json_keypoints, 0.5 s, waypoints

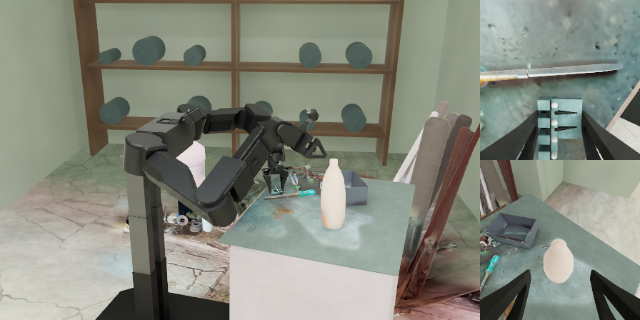R 658 -60 277, 67 50 -55, 60 -80 1, 65. L 471 201 14, 15 -29 -95, -91 -42 -2, 44. Base. Camera 837 -1547 787, -27 90 -34, 96 28 0
{"right": {"points": [577.6, -119.9, 342.4, 632.5, -25.7, 276.6, 683.9, -93.9, 277.2]}, "left": {"points": [453.1, 235.4, 127.4, 441.9, 187.8, 13.2, 500.2, 214.4, 14.4]}, "base": [0.0, 0.0, 0.000]}

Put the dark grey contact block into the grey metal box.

{"right": {"points": [576.9, -120.0, 342.3, 632.4, -25.4, 277.3, 683.7, -94.2, 277.7]}, "left": {"points": [453.7, 233.3, 143.6, 461.5, 193.9, 30.1, 479.6, 202.2, 30.2]}}
